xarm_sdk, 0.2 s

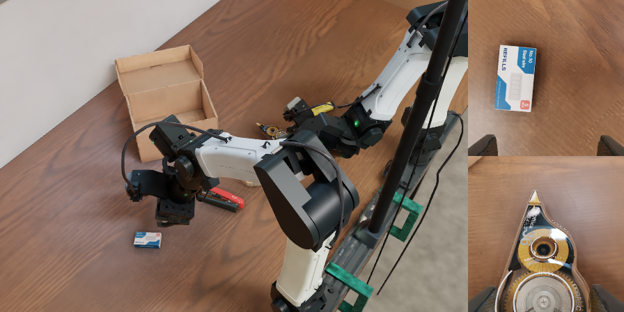R 269 -100 45, 84 -8 -54, -9 -100 1, 47. L 336 244 83, 38 22 -90, 62 -78 7, 53. Camera -117 601 956, 38 -50 -78, -80 -61 0
right.set_servo_cartesian([268.8, -99.8, 44.9, 179.2, -57.6, -4.7])
right.set_gripper_position(439)
left.set_servo_cartesian([336.2, 243.6, 82.8, 175.5, -25.9, 40.6])
left.set_gripper_position(500)

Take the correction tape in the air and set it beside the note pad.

right.set_servo_cartesian([267.5, -111.2, 19.4, 179.6, -59.7, -9.3])
right.set_gripper_position(25)
left.set_servo_cartesian([332.5, 273.2, 67.3, 180.7, -31.0, 34.1])
left.set_gripper_position(487)
